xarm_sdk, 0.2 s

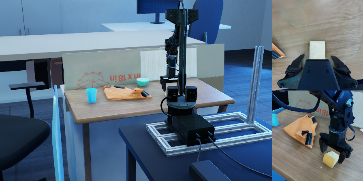R 267 -81 39, 1 -1 -100, -14 -99 1, 56. Camera -905 444 458, 90 -29 -32, -30 -95 0
arm.set_servo_cartesian([267.2, -81.3, 39.1, 179.7, -0.7, -7.9])
arm.set_gripper_position(850)

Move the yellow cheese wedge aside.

arm.set_servo_cartesian([263.6, -80.5, 21.4, 180.0, 0.0, -8.1])
